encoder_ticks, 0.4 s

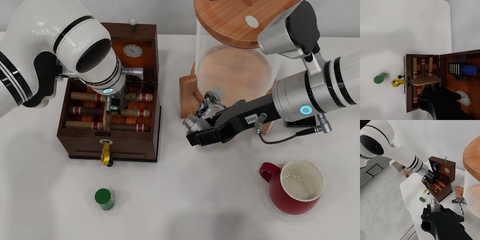R joints 41 79 -117 -79 108 62 -23, 363 -38 214, 5 72 -69, 73 -51 -47, 34. L joints -71 -101 125 54 -55 -71 -133, 484 100 119, 31 -3 -95, 95 -9 32, 13. Camera 111 6 768, 44 -2 -90, -4 -100 0
2520,2948,715,1151,3281,2751,1786,34,1245,900,3475,2658,1423,1235,538,13

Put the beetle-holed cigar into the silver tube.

2520,2948,715,1151,3281,2751,1786,20,1296,989,3455,2944,1461,1133,440,8
